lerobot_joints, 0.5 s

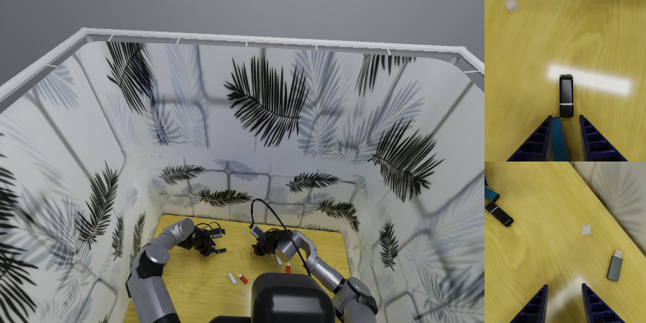R joints -50 -28 43 -82 -48 55 -98, 495 9 89, 41 51 -76, 81 -58 6, 36. L joints -77 53 -103 -55 -31 -42 -1, 477 204 53, 13 -50 -85, -97 -23 -2, 30. Camera -49 74 1251, 68 1 -73, 3 -100 2
{"right_j1.pos": -50.3, "right_j2.pos": -27.8, "right_j3.pos": 43.1, "right_j4.pos": -81.9, "right_j5.pos": -48.2, "right_j6.pos": 54.8, "right_j7.pos": -98.0, "right_grip.pos": 34, "left_j1.pos": -76.9, "left_j2.pos": 53.4, "left_j3.pos": -102.9, "left_j4.pos": -54.8, "left_j5.pos": -30.9, "left_j6.pos": -42.4, "left_j7.pos": -1.2, "left_grip.pos": 29}

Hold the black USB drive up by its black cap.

{"right_j1.pos": -50.0, "right_j2.pos": -28.5, "right_j3.pos": 43.4, "right_j4.pos": -83.4, "right_j5.pos": -49.1, "right_j6.pos": 55.1, "right_j7.pos": -98.9, "right_grip.pos": 35, "left_j1.pos": -75.4, "left_j2.pos": 52.8, "left_j3.pos": -100.2, "left_j4.pos": -53.6, "left_j5.pos": -34.3, "left_j6.pos": -44.1, "left_j7.pos": -2.4, "left_grip.pos": 29}
